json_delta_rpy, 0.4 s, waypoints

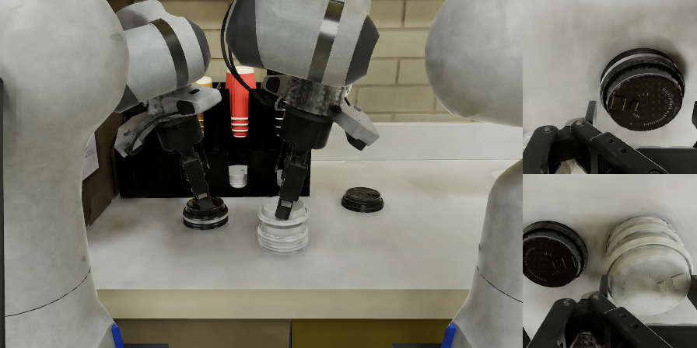R 320 -13 66, 3 24 -97, -100 9 -1, 74. L 405 132 43, 7 -24 -97, 96 26 1, 87. Camera -322 14 352, 94 1 -34, 1 -100 -1

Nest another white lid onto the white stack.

{"right": {"position": {"x": 2.0, "y": 1.2, "z": -18.7}, "rotation": {"roll": 0.1, "pitch": 0.2, "yaw": 0.0}, "grip": 0.45}, "left": {"position": {"x": 2.5, "y": -1.4, "z": -14.0}, "rotation": {"roll": 0.3, "pitch": 0.3, "yaw": -0.2}, "grip": 0.95}}
